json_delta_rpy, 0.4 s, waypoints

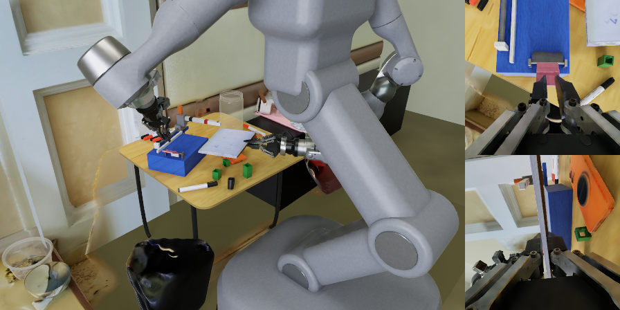R 282 -83 87, 84 55 -1, -1 -1 -100, 11. L 396 182 152, 19 -46 -87, -92 -40 1, 13. Camera -568 827 713, 62 -62 -48, -70 -71 0

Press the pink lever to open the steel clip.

{"right": {"position": {"x": 80.5, "y": 35.7, "z": -0.1}, "rotation": {"roll": 0.3, "pitch": -0.4, "yaw": 0.2}, "grip": 0.00}, "left": {"position": {"x": 0.0, "y": 0.1, "z": -0.1}, "rotation": {"roll": 0.1, "pitch": 0.0, "yaw": 0.0}}}
